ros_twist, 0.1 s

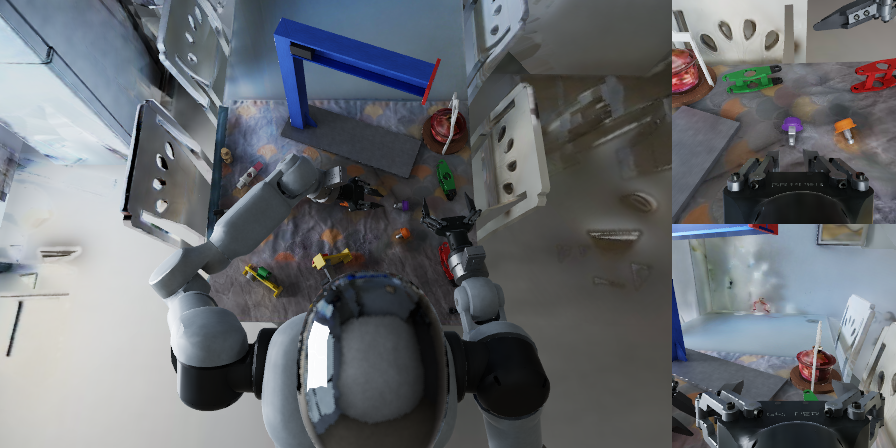R 423 -230 161, 95 13 -27, 14 -99 1, 102. L 442 -81 56, 7 -75 -66, -100 -4 -6, 28. Camera -8 28 1217, 31 1 -95, 2 -100 -1

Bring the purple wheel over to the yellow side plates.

right_twist: {linear: {x: 0.000, y: 0.000, z: 0.000}, angular: {x: 0.00, y: 0.00, z: 0.00}}
right_gripper: {position: 0.102}
left_twist: {linear: {x: -0.007, y: -0.022, z: -0.018}, angular: {x: 0.01, y: 0.02, z: -0.11}}
left_gripper: {position: 0.027}
